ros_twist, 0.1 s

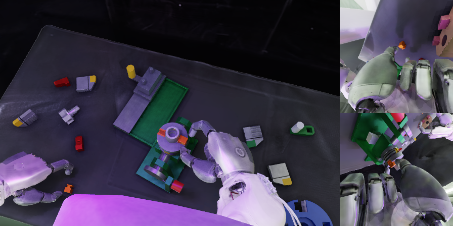R 387 9 171, 21 69 -70, -95 30 1, 29, tips -45 -74 199, -41 -110 199, -21 -75 99, -2 -79 92, 15 -87 82. L 243 305 48, 0 -29 -96, 100 0 0, 42, tips -49 73 199, -49 125 200, -20 75 102, 0 77 96, 19 83 84. Camera 187 3 796, 38 9 -92, 24 -97 0

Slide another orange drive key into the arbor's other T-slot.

right_twist: {linear: {x: 0.000, y: 0.000, z: 0.000}, angular: {x: 0.00, y: 0.00, z: 0.00}}
right_gripper: {position: 0.032}
right_thumb: {thumb_x: 0.000, thumb_y: 0.000, thumb_z: 0.000}
right_index: {index_x: 0.000, index_y: 0.000, index_z: 0.000}
right_middle: {middle_x: 0.000, middle_y: 0.000, middle_z: 0.000}
right_ring: {ring_x: 0.000, ring_y: 0.000, ring_z: 0.000}
right_little: {little_x: 0.000, little_y: 0.000, little_z: 0.000}
left_twist: {linear: {x: -0.001, y: 0.009, z: -0.012}, angular: {x: 0.00, y: 0.00, z: 0.00}}
left_gripper: {position: 0.040}
left_thumb: {thumb_x: 0.000, thumb_y: 0.000, thumb_z: 0.000}
left_index: {index_x: 0.000, index_y: 0.000, index_z: 0.000}
left_middle: {middle_x: 0.000, middle_y: 0.000, middle_z: 0.000}
left_ring: {ring_x: 0.000, ring_y: 0.000, ring_z: 0.000}
left_little: {little_x: 0.000, little_y: 0.000, little_z: 0.000}
